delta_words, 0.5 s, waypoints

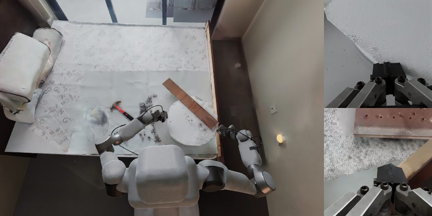R 445 1411 323, -35 87 34, 70 0 72, 0. L 33 1411 454, 56 78 29, 43 2 -90, 0. Camera 1487, -2 93 36, 100 2 0

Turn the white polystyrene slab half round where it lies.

R right 17 up 4 away 72 ccw 2 L right 18 up 3 near 80 cw 3 tipright 1
